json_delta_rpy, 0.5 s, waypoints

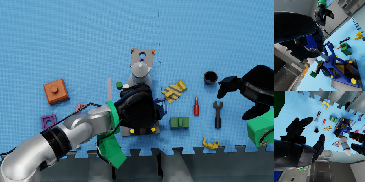R 285 -208 190, -15 34 -93, 67 72 16, 61, tips -5 47 136, -8 117 134, -43 38 56. L 315 -1 140, 60 -14 -79, 21 98 -1, 9, tips 11 -80 129, 11 -91 130, -37 -38 67. Camera 79 29 1040, 29 -2 -96, -7 -100 0

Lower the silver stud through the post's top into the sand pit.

{"right": {"position": {"x": 0.2, "y": 0.3, "z": 0.0}, "rotation": {"roll": -0.1, "pitch": 0.0, "yaw": 0.0}, "grip": 0.57, "thumb": {"thumb_x": -0.1, "thumb_y": -0.7, "thumb_z": 0.0}, "index": {"index_x": -0.2, "index_y": 0.8, "index_z": 0.0}}, "left": {"position": {"x": 0.6, "y": -0.5, "z": -15.5}, "rotation": {"roll": -0.2, "pitch": -0.3, "yaw": 0.0}, "grip": 0.00, "index": {"index_x": -0.1, "index_y": -0.4, "index_z": 0.2}}}
